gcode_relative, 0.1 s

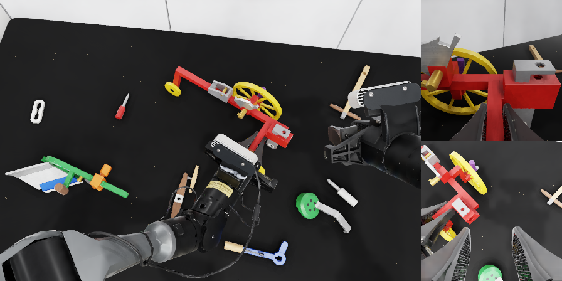R 354 -195 240, 56 29 -78, 34 -94 -11, 34. L 383 -73 99, 86 -44 -26, -46 -89 0, 12. Camera 103 -8 800, 36 3 -93, 9 -100 0

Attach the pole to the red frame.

T1 G91 G1 X2.0 Y-1.0 Z-2.2 A-0.1 B0.2 C-0.7 S34.9
T2 G91 G1 X-0.8 Y-0.9 Z0.3 A0.0 B0.0 C0.0 S0.0
